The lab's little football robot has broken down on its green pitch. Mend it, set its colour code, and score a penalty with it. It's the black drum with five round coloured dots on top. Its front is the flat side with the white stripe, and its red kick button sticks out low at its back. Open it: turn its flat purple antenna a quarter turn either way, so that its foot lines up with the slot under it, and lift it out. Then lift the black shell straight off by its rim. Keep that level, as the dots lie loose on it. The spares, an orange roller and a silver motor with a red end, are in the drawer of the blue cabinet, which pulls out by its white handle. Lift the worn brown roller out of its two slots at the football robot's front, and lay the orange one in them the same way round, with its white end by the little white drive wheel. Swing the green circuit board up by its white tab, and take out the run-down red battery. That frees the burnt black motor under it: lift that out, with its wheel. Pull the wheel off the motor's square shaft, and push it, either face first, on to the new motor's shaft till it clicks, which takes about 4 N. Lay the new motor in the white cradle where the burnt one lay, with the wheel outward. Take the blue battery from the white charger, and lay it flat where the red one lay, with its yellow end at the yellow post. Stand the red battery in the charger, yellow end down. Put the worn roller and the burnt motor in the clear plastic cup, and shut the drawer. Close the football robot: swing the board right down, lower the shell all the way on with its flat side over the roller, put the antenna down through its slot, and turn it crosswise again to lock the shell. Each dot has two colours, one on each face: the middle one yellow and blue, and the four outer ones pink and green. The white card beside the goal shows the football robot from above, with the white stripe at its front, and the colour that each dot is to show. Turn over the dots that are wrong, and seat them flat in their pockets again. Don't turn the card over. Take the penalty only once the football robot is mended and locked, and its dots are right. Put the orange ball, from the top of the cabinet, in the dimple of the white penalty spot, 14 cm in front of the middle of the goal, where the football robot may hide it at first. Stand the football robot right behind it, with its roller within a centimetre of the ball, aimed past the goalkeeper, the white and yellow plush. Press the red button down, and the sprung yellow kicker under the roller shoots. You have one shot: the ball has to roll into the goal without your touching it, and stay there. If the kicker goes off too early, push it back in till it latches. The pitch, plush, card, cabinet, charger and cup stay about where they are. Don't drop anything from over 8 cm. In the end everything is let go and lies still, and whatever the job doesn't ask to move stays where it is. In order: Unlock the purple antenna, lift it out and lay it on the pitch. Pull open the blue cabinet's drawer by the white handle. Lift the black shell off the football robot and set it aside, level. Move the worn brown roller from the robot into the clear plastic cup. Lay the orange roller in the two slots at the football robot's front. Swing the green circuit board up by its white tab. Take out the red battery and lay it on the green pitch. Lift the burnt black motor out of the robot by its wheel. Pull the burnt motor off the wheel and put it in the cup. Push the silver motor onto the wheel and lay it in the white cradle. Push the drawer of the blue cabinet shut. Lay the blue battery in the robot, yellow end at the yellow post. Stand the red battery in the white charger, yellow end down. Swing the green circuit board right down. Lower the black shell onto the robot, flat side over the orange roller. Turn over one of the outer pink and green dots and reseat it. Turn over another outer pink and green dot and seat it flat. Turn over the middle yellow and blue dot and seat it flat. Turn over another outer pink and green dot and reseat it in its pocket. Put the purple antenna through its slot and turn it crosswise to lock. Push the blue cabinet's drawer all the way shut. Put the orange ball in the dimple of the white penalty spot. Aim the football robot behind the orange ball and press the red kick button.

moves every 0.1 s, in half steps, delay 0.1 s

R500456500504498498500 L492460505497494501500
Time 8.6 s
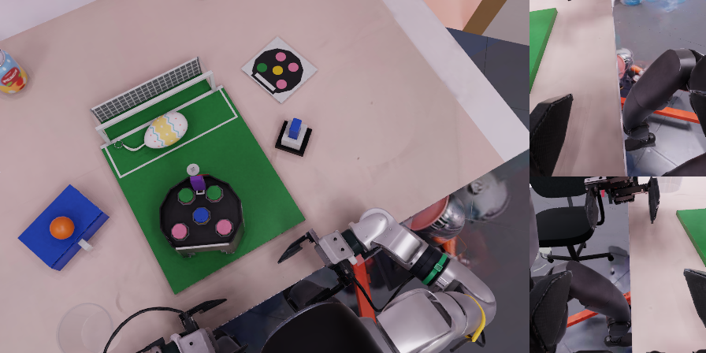C571 R510715271419527448448509585084e583696264 L486722255581540542543508410084e462696190

R500412500509496496500 L485420509497486501500
R500398500521490492500 L470418519496472500500
R498412499531486488500 L457442528494462499500
R493432503536486484500 L446468530490456501500
R491444506537486483500 L443478531489454503500
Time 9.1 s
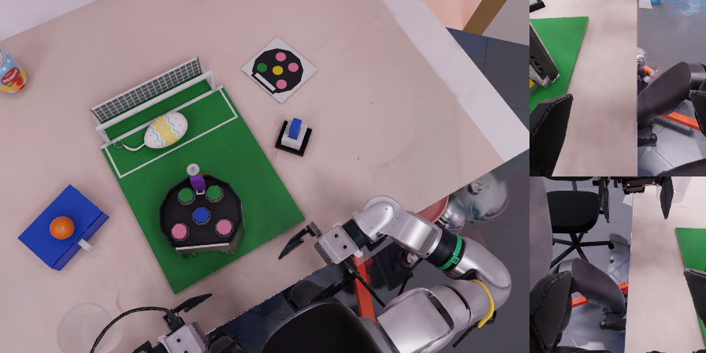C571 R511700271425540447442500582084e585687273 L481711258573543554558504418084e459690187

R484456514535486482460 L443482531489454503460
R480464521535486482460 L444484529489454503460
R474476526532488482463 L443488528489454503460
R472484530531488479482e448440562 L441492527489454503476
R469490535530490478493e439446557 L441496527487454502488
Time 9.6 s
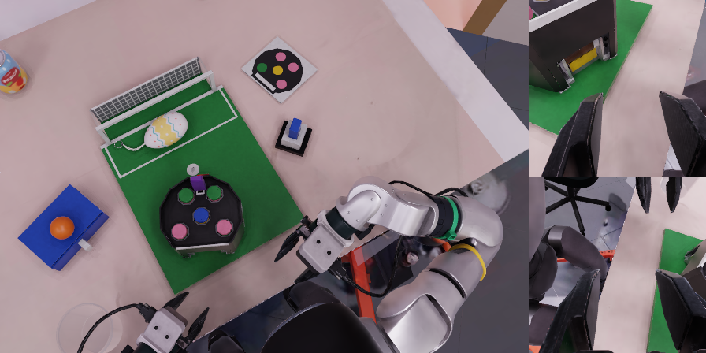C571 R506690274438563453430483569038e578675289 L469708264551549571582498443036e458687186

R469496539531490477500 L441498527487454502500
R468500541531492477500 L442500525487454502500
R466500545535492477500 L443502524486454503500
R466500547537492478500 L443504524486454503500e479500527
R463498548536492480500 L444506522487454502500e479502534
